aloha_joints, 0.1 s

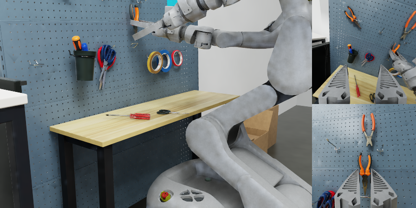R joints -67 -12 -52 -100 2 3 -48, 593 55 381, 98 9 18, 8 -100 1, 43. L joints 141 -18 -10 -168 -17 31 -11, 358 267 343, 94 2 -35, 13 -95 30, 119. Camera -427 1167 339, 62 -75 -21, -77 -63 -1
[2.454, -0.306, -0.167, -2.932, -0.290, 0.542, -0.191, 0.99, -1.164, -0.209, -0.902, -1.753, 0.030, 0.056, -0.846, 0.36]

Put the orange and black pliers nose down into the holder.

[2.454, -0.306, -0.167, -2.932, -0.290, 0.542, -0.191, 0.99, -1.162, -0.142, -0.845, -1.634, 0.004, 0.145, -0.785, 0.31]
